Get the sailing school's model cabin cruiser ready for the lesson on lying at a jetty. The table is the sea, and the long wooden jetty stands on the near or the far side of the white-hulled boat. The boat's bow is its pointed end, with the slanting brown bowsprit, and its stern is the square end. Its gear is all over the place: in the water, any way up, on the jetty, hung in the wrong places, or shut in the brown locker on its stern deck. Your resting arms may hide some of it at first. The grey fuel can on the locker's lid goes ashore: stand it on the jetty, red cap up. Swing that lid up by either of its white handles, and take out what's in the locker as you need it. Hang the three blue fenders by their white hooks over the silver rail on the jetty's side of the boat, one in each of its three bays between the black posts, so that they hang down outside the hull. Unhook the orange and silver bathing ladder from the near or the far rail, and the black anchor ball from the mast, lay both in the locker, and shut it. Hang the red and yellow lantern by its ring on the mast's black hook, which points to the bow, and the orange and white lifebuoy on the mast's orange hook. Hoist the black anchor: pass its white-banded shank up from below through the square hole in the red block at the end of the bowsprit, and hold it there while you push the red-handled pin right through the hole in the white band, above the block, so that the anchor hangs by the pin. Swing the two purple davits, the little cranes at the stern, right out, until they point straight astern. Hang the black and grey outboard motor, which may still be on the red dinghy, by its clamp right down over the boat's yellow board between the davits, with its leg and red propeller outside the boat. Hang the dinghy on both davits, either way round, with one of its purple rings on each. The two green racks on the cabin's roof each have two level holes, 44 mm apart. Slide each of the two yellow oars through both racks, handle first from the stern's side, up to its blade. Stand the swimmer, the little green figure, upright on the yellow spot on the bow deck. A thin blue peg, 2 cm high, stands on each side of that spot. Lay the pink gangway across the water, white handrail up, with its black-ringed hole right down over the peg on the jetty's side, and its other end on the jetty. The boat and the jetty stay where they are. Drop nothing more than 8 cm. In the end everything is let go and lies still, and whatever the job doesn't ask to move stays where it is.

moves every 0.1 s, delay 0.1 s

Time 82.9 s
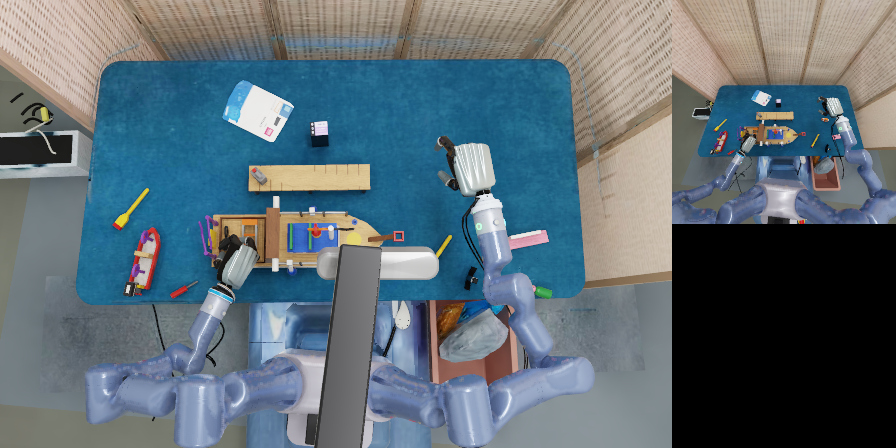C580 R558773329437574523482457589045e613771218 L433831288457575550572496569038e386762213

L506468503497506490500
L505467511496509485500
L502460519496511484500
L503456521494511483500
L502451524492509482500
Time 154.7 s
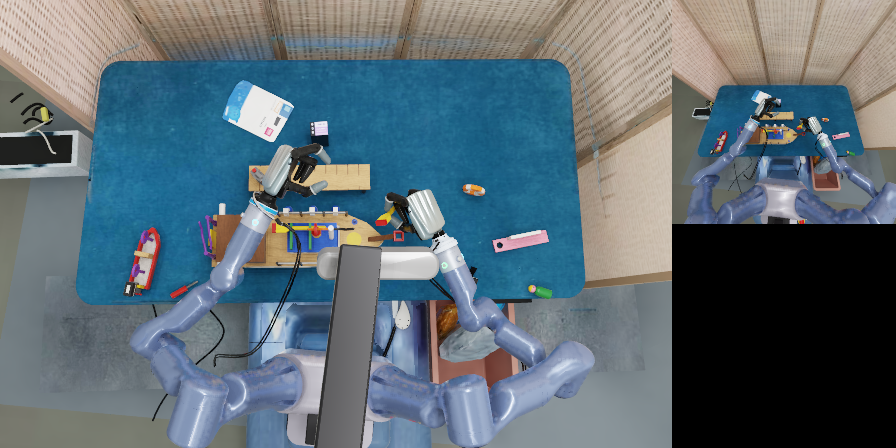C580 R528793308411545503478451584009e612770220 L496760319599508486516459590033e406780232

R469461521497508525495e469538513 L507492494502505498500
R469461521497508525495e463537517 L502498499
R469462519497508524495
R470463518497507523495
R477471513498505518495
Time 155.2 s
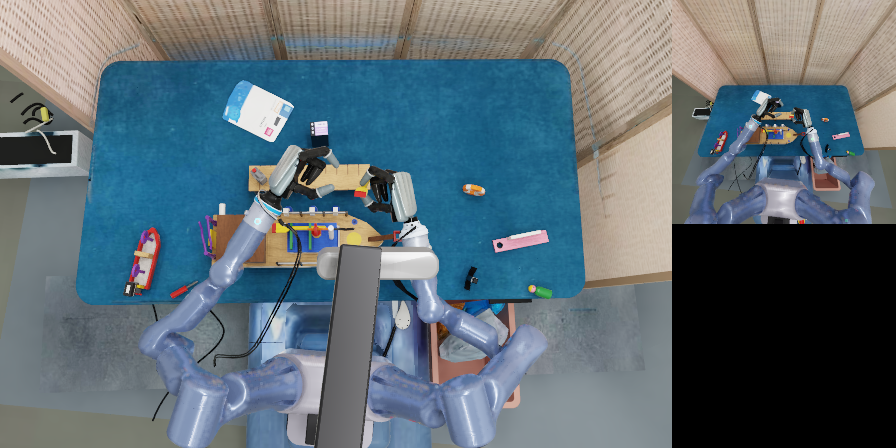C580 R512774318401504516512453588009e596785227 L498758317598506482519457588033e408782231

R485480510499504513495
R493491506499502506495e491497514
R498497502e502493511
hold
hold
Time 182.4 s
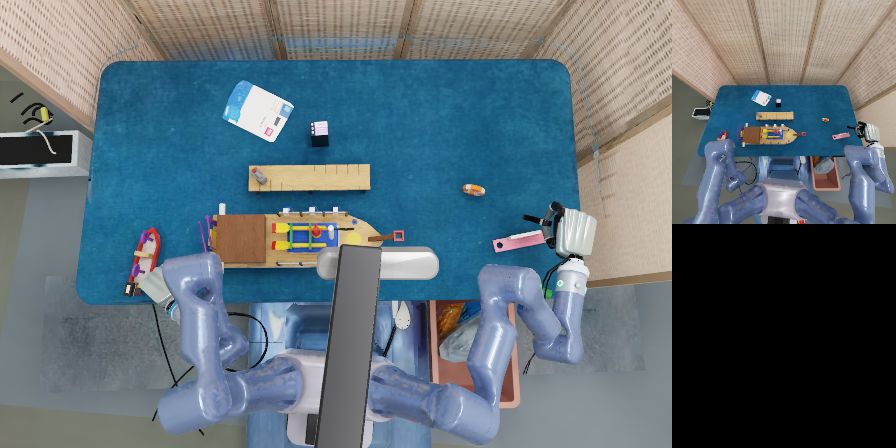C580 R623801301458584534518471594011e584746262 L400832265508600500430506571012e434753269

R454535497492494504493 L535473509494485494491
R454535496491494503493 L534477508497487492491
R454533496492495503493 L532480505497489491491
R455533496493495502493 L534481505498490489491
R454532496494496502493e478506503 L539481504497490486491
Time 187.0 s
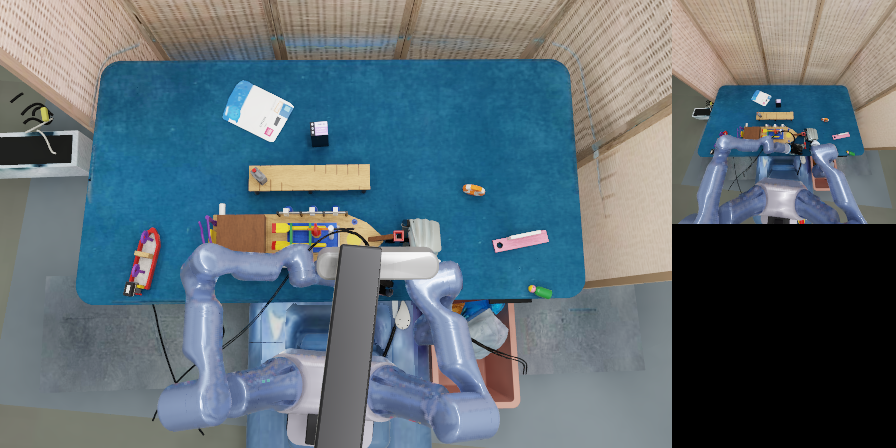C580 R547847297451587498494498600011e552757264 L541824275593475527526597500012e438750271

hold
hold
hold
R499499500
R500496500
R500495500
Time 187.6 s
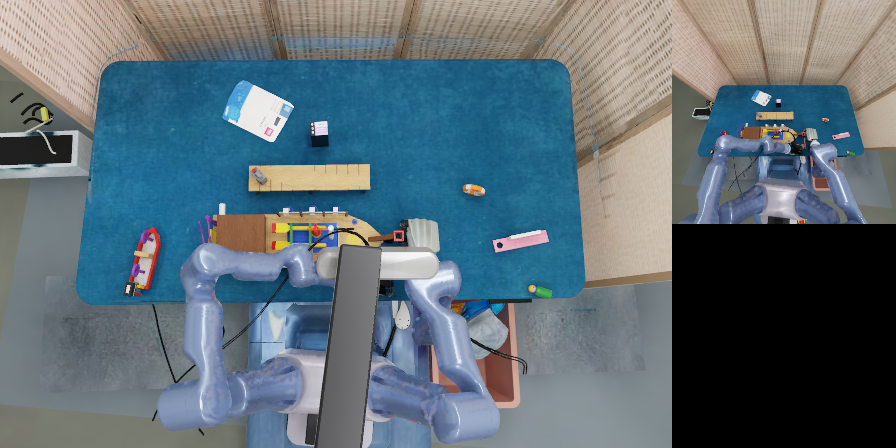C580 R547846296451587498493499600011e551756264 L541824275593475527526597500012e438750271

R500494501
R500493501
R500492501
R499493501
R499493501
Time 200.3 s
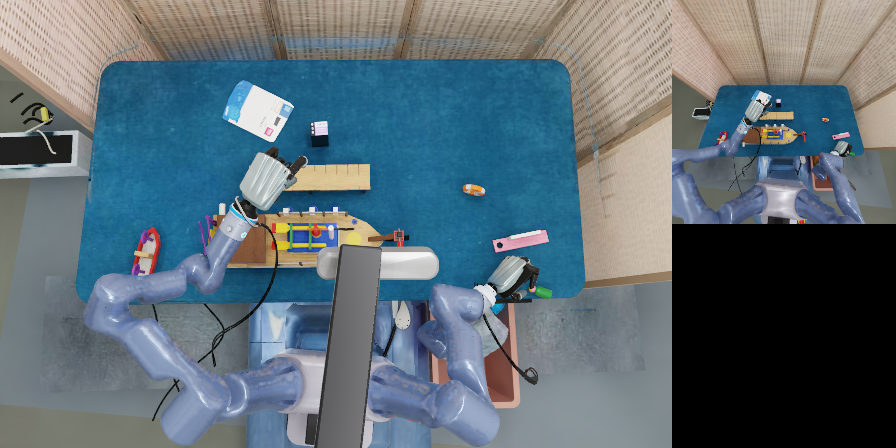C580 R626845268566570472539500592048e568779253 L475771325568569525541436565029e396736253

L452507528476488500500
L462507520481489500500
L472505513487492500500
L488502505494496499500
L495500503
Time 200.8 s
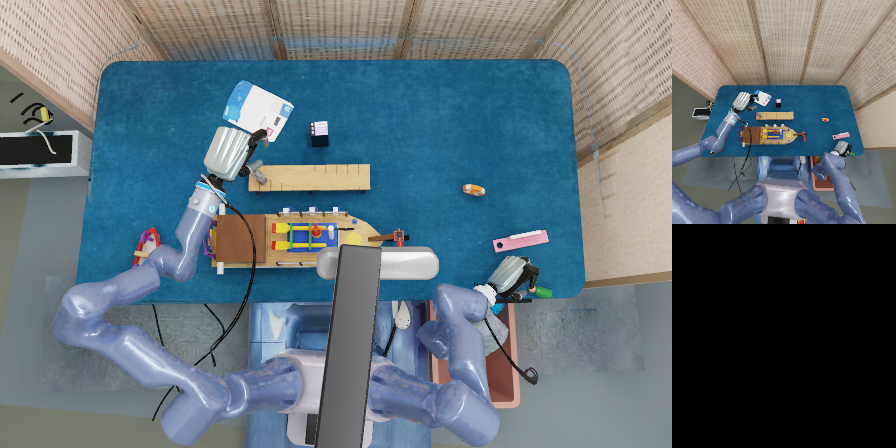C580 R626845268565571473539500592048e570779253 L459774334566574515529457586029e393722249

Le503497502
hold
hold
hold
hold
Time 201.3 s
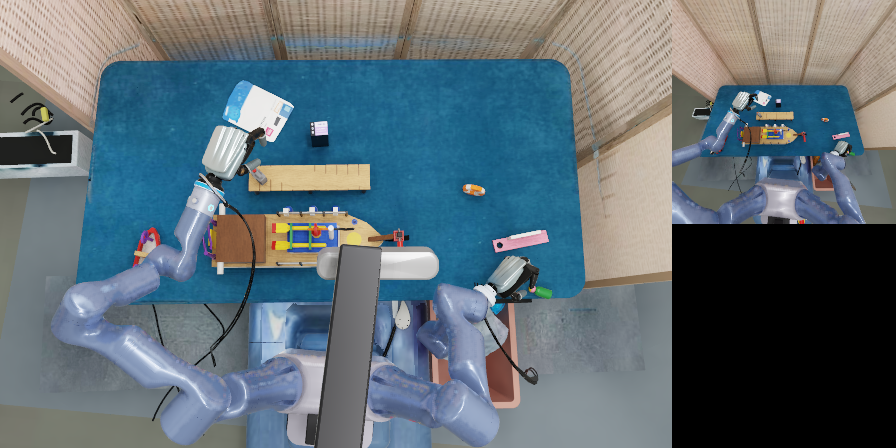C580 R626845268565571473539500592048e570779252 L458773334565574515528458586029e394721250

R504506497
R509511495500498500500
R506509495
R505508495
R506509497499499500500
R506510495e512507490
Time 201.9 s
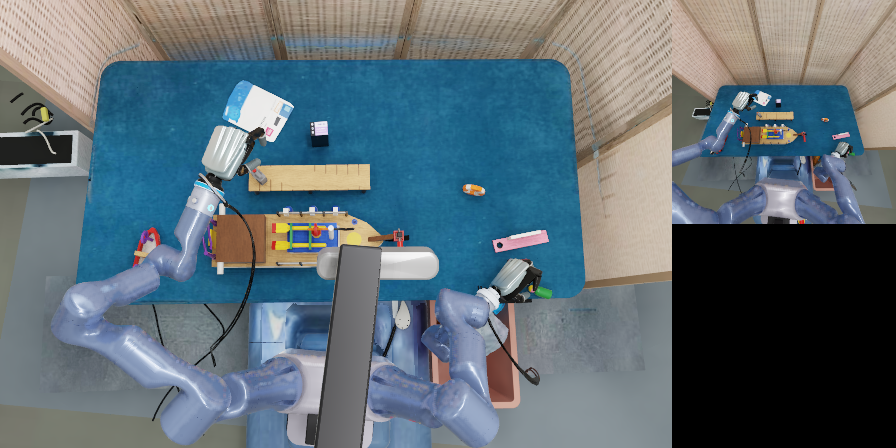C580 R630849266566570474537500593048e572782249 L458773334566574515528458586029e394721250

R503507497499498500500e512505492
R503505498
R504505498
R504506497
R502505497
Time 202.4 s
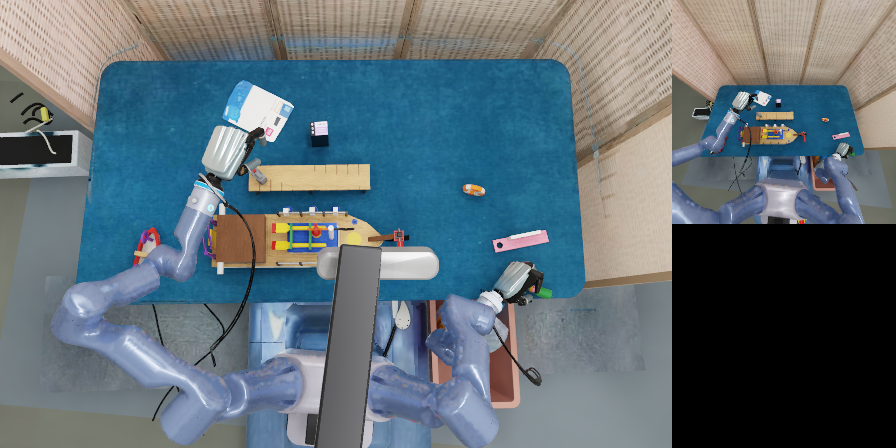C580 R633852265567570475536500593048e576784246 L458773334565574515528458586029e394721250

R501504498500499501500e508502494
R502505498e510503493
R502502499
hold
hold
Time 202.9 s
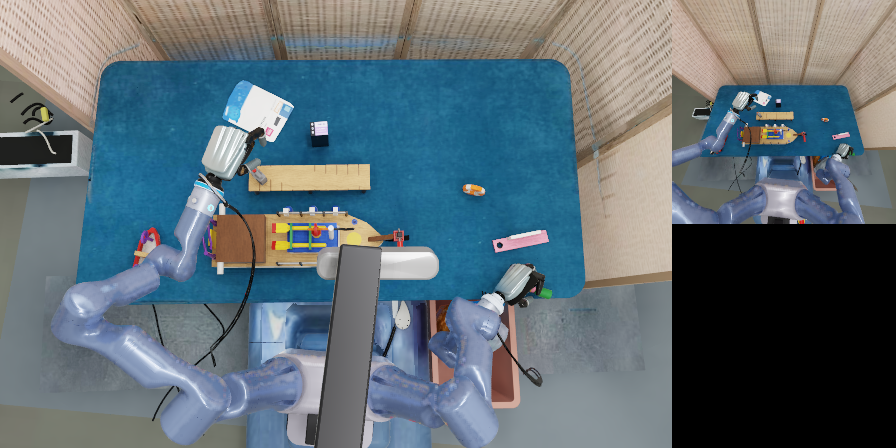C580 R633853264566570475535500594048e578785244 L458773334565574515528458586029e394721250

hold
R500501500500499500460
R500501500500499500460
R499500500500500500475
R499500500500500500487
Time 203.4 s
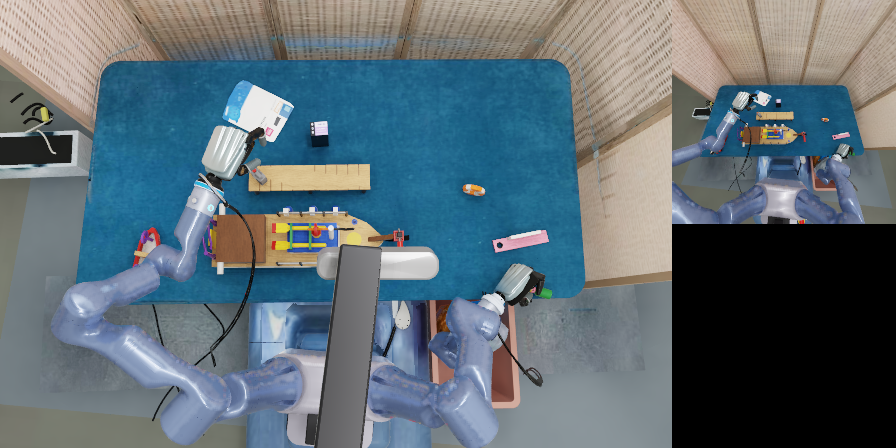C580 R634853264567570476534500594018e578785243 L458773334565574515528458586029e394721250

R499501500500500500487
R499501500500500500487
hold
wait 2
R500488500
R500476500
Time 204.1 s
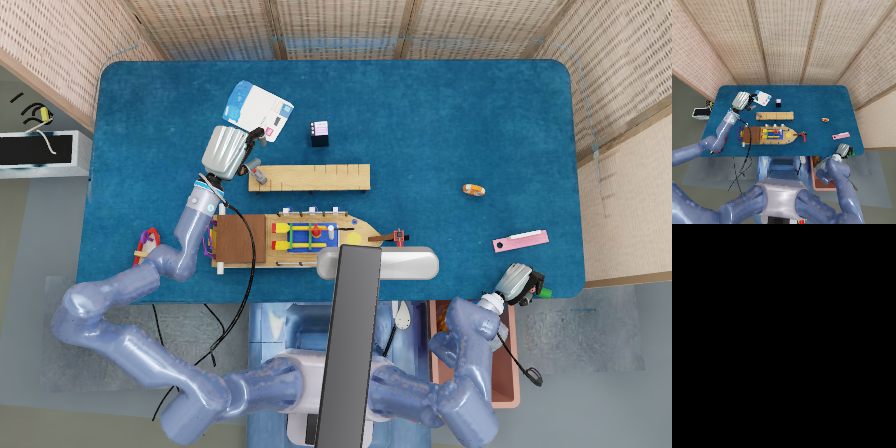C580 R633852263566571475535501594018e578782246 L458773334565574515528458586029e394721250

R496466505500500502490
R489465506498501505490
R473467513495502512490
R460471518493503520490
R454473524495504522490
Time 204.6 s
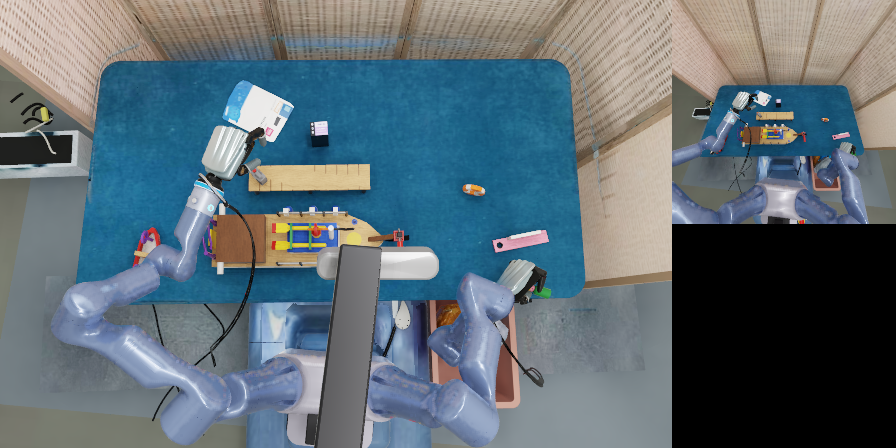C580 R623836267552579467536515592018e581762257 L458773334565574515528458586029e394721250

R455474524496505522490
R455475525498504522490
R456476526500504522490
R455477527502504521490
R455477528504504520490
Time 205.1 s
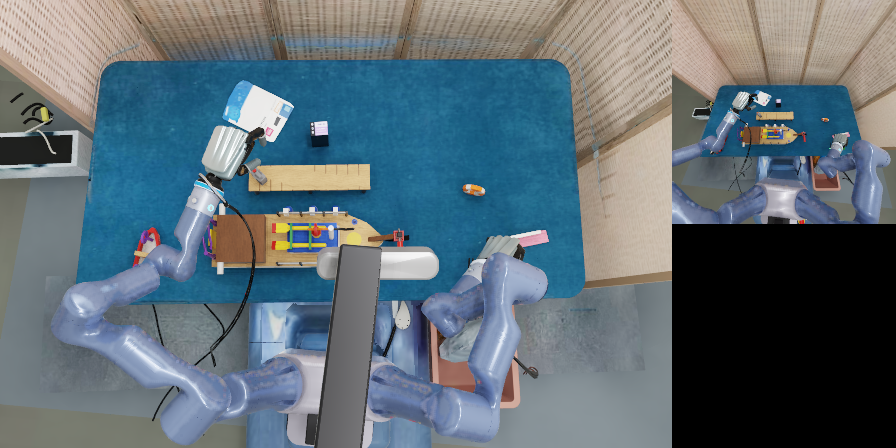C580 R600824279516591461534532588018e583727261 L458773334565574515528458586029e394721250

R455478528505503520490
R456478528506502520490
R455479528507501519490
R455480528508500518490
R453482527509499518490
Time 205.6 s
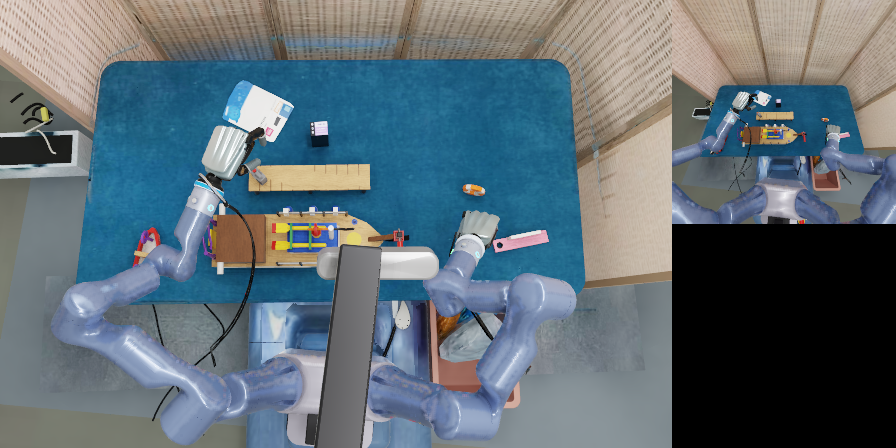C580 R579814292485594470527533590018e586711254 L458773334565574515528458586029e394721250

R453484526510498518490
R451487524511494517490
R451489522511492516490
R449494515510490516490
R449498511511488515490
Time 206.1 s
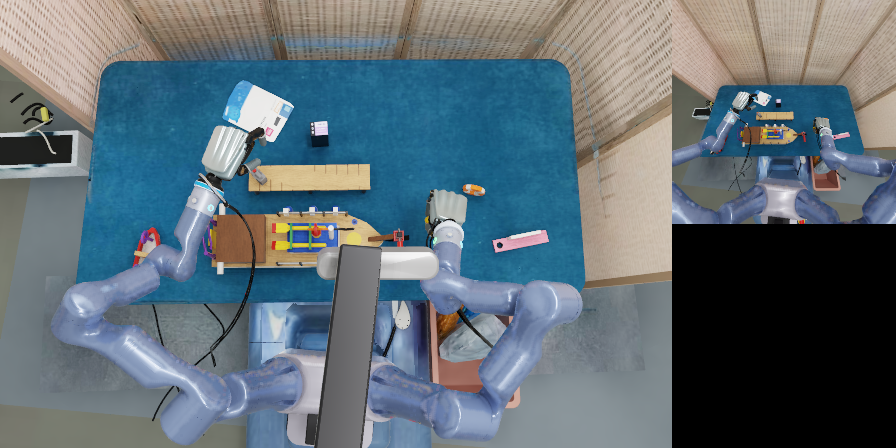C580 R551807305455588486508520598018e590713253 L458773334565574515528458586029e394721250

R451503505510485514490e513531507
R453506502509483513490e515535504
R454511495506481512490
R455515489505480511490
R458520482503479510490
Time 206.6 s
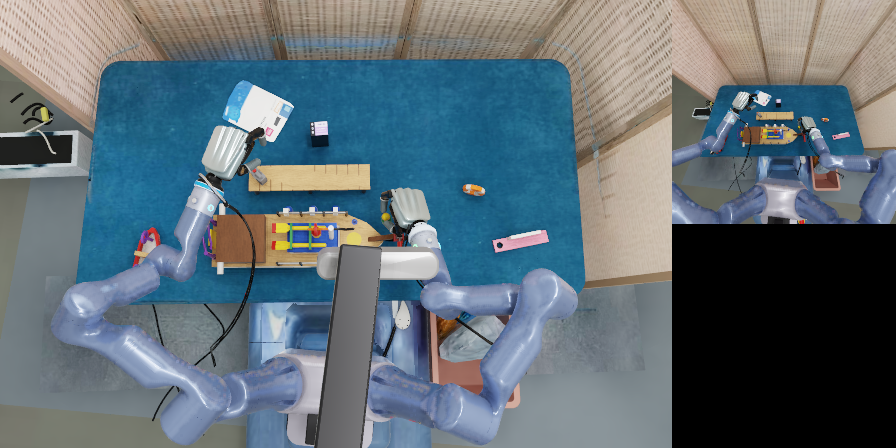C580 R526811304440577481475504597018e595728255 L458773334565574515528458586029e394721250

R459522478501477509490
R469519480500482506490
R479515484500487504490
R489507492500493502490
R497502497
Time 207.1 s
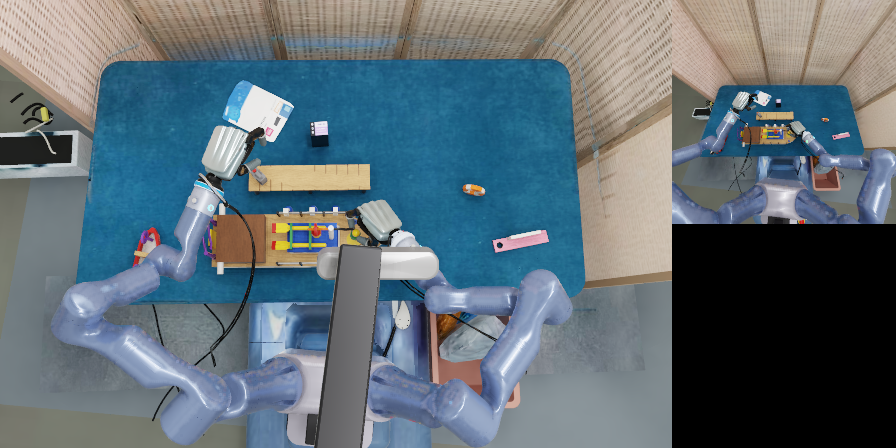C580 R513819296439571465450500587018e599741253 L458773334565574515528458586029e394721250

hold
hold
R500506500
R501513500499500499490
R501511499
R500509499
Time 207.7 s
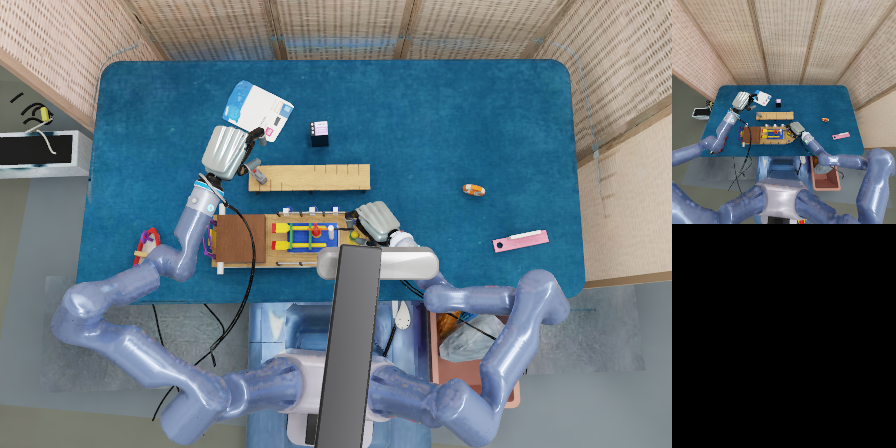C580 R513822296440571464449501586018e599744253 L458773334565574515528458586029e394721250

R500510499
R501511498
R500507499
R500506499
R500506499
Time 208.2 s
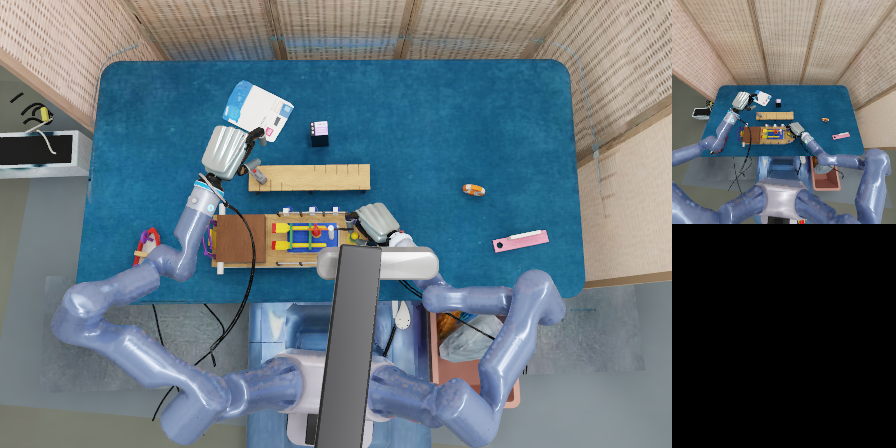C580 R513826296440571464449501586018e599747253 L458773334565574515528458586029e394721250

R500508499
R500508499
R500506499
R500502499
hold
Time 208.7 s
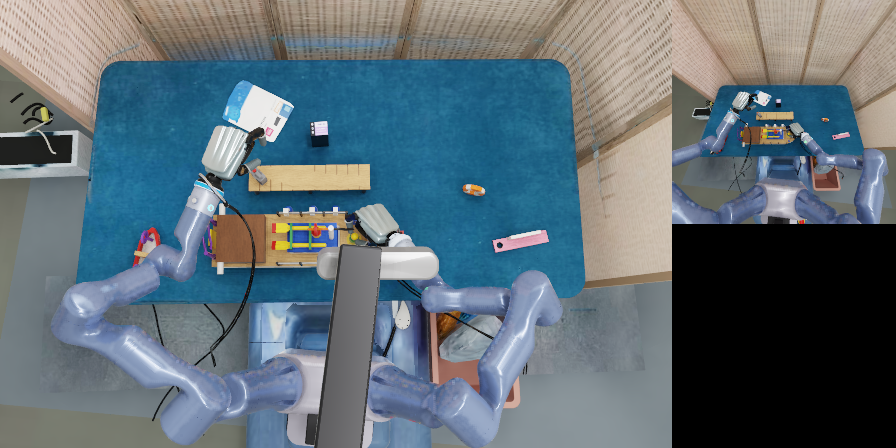C580 R513828296440571464449501586018e598750253 L458773334565574515528458586029e394721250

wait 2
R500501499500499500528
R500501499500499500528
R501501500500500499517
R501500501500500499505
hold
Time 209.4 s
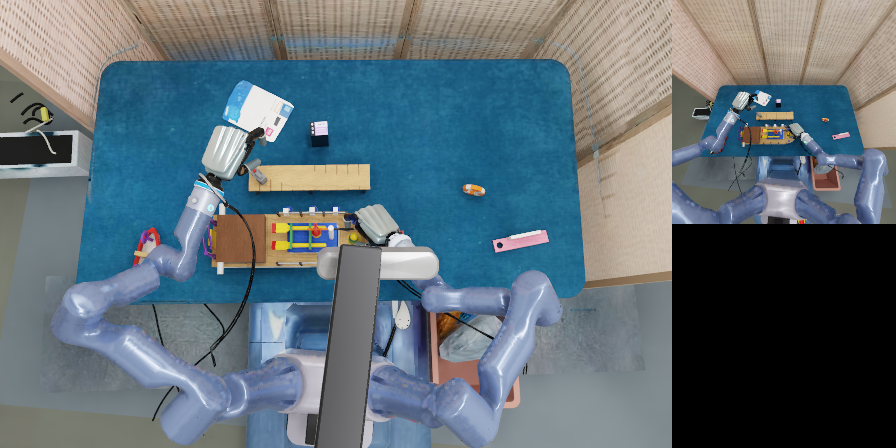C580 R513829296441572463449501586035e599749253 L458773334565574515528458586029e394721250

hold
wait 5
R507492504
R514483508
R521477510501501500500
R524477508501501499500
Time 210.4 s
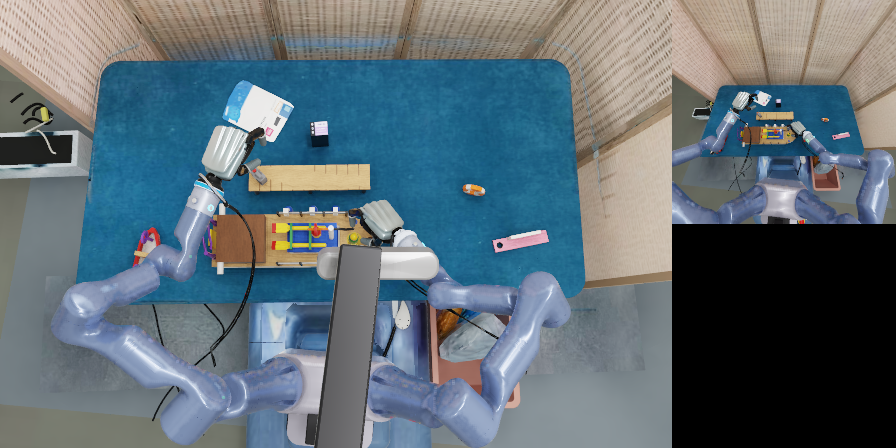C580 R518823299441572464449501586036e602743251 L458773334565574515528458586029e394721250

R529481504503502496500
R532484500505502495500
R529489497504502496500
R531492499504503495500
R534493498504502495500
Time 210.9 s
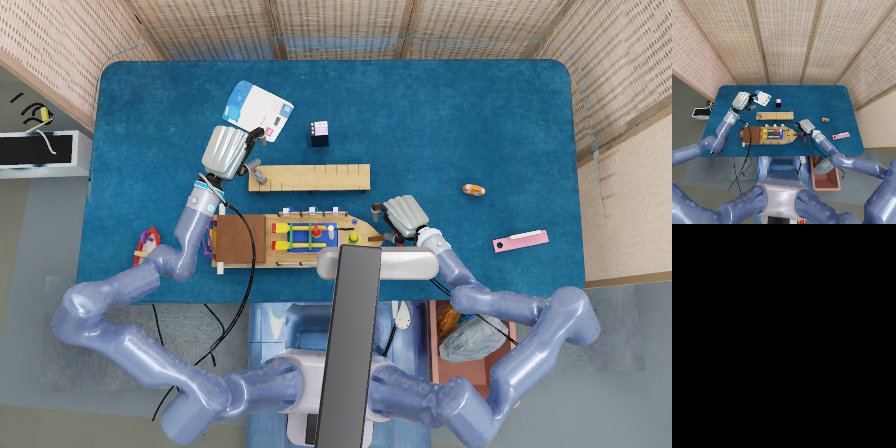C580 R531815299444577470451499587036e608733244 L458773334565574515528458586029e394721250

R532495499504502496500
R531497499503502495500
R532497498503502495500
R534498499504502495500
R534501499503502495500
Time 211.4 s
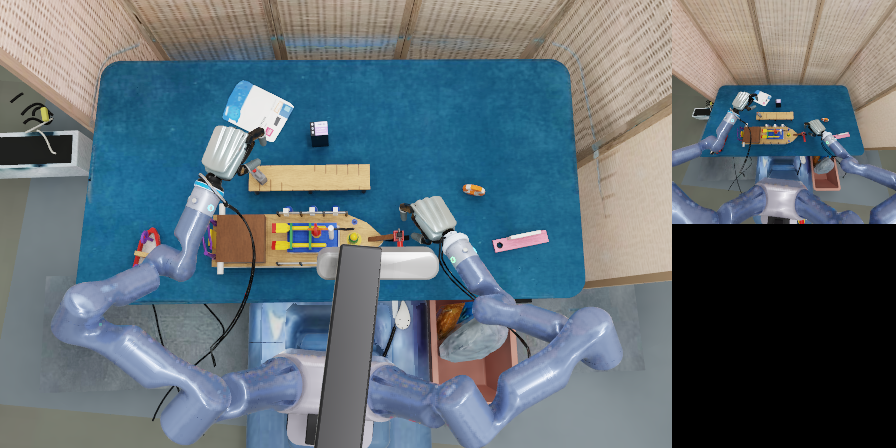C580 R550813299451584478455497589036e614728234 L458773334565574515528458586029e394721250

R536502499503502495500
R537502499503502494500
R522501499502501496500e502495492
R521502500502501497500
R529504500503501495500
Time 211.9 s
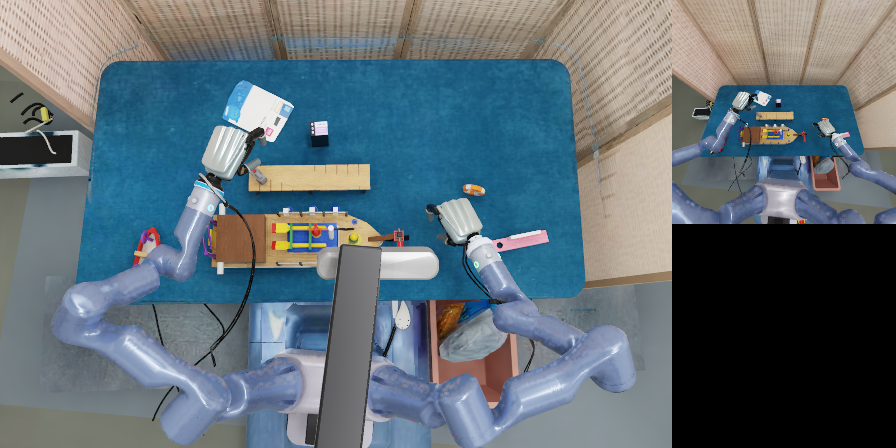C580 R564814299456588483457496590036e618726226 L458773334565574515528458586029e394721250

R538505500503503494500
R521503499501501497500
R522504499501501496500
R529506499502502494500
R537508499503503494500
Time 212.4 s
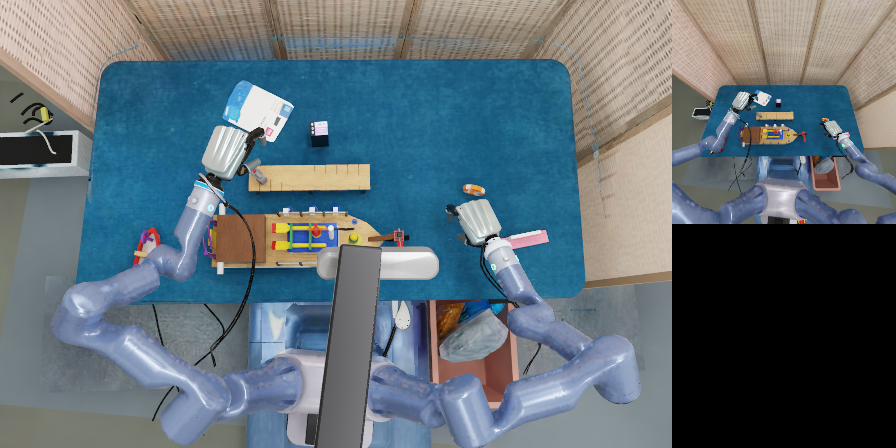C580 R577816300463592487460497591036e619725222 L458773334565574515528458586030e394721250

R535509499503503494500
R535510499502503493500
R533510500502503495500
R520506500501501497500
R519508498501501496500
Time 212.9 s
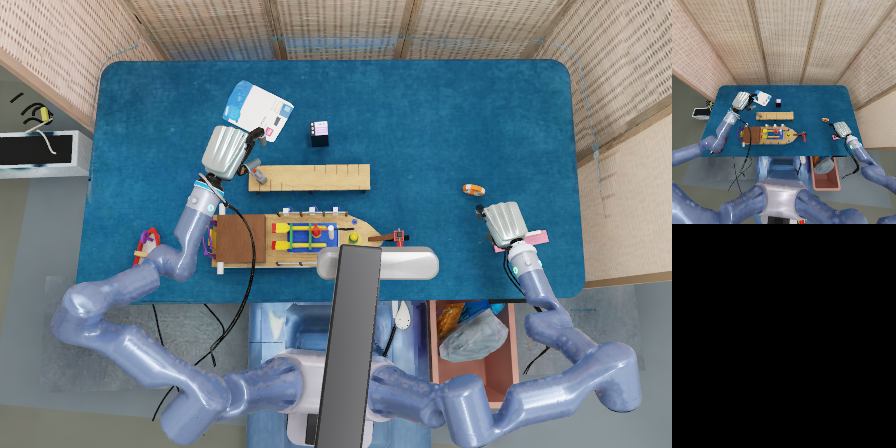C580 R596820300472596493465497593036e620728219 L458773334565574515528458586030e394721250

R527510500502502494500
R534514499501504494500
R518508499501502497500
R518509498501502496500
R526513500501503494500
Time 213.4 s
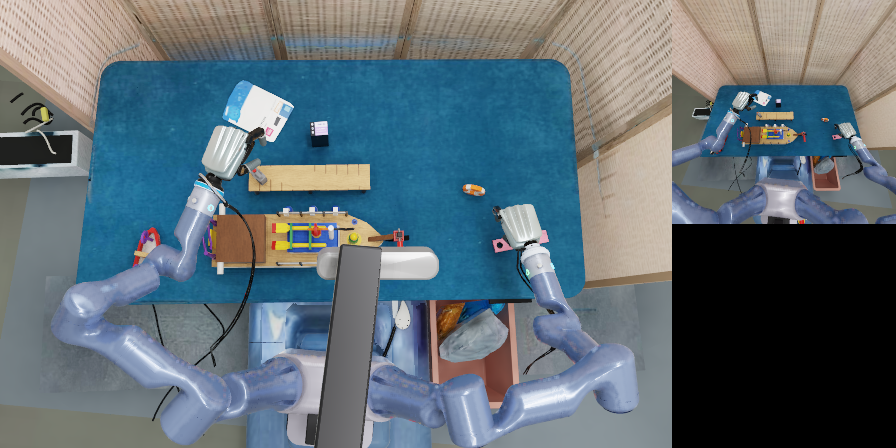C580 R608824301481598496468497595036e621732218 L458773334565574515528458586030e394721250

R533517499501505493500
R528517499501504493500
R522516499501504494500
R517513499501504495500
R514510499501503497500
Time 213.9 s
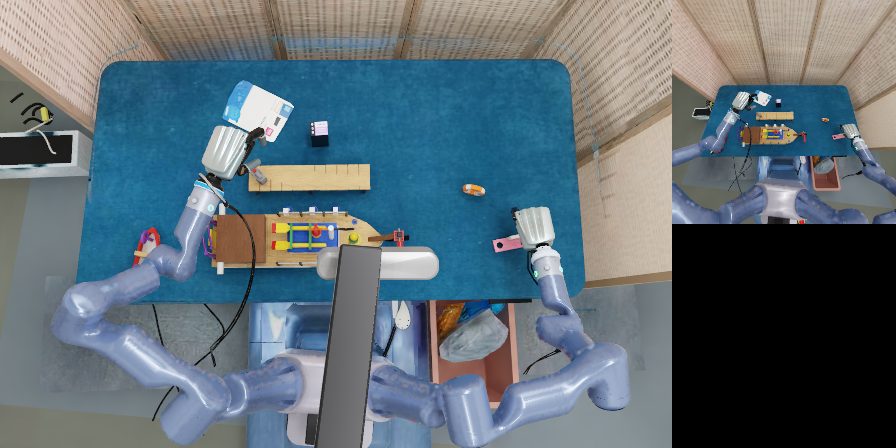C580 R621832301493600499474499597036e622738218 L458773334565574515528458586030e394721250

R511507500501502498500
R506505500
R504505499500501498500
R505505499
R505506499500502499500
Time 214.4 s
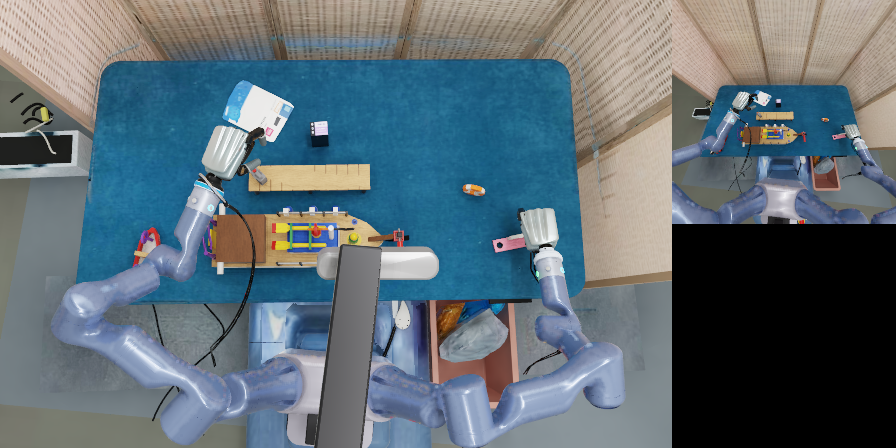C580 R626835301497600500477500597036e622742218 L458773334565574515528458586030e394721250

R506505499500502498500
R505505499
R506505500500502498500
R503504499
R500502499
